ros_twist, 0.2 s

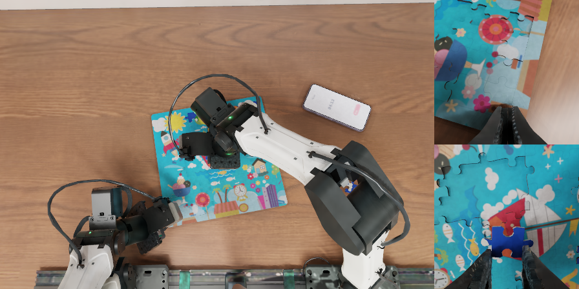R 292 43 55, 7 20 -98, 100 3 8, 24. L 138 157 20, 28 -60 -75, -90 -43 1, 0. Camera 27 30 890, 33 1 -95, 0 -100 -2

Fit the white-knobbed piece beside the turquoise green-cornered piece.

right_twist: {linear: {x: 0.023, y: 0.092, z: -0.020}, angular: {x: -0.01, y: 0.03, z: 0.22}}
right_gripper: {position: 0.020}
left_twist: {linear: {x: -0.003, y: -0.004, z: 0.000}, angular: {x: 0.01, y: -0.02, z: -0.03}}
left_gripper: {position: 0.000}
